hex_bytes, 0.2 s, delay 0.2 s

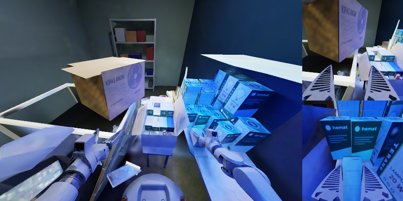R 394 640 427, 10 55 83, 99 1 -12, 66. L -233 430 300, 0 35 94, 100 2 -1, 119. Base. Camera 716, 0 58 81, 100 0 0

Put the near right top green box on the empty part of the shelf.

8107F080080580880978F80080080080080080001E800800800
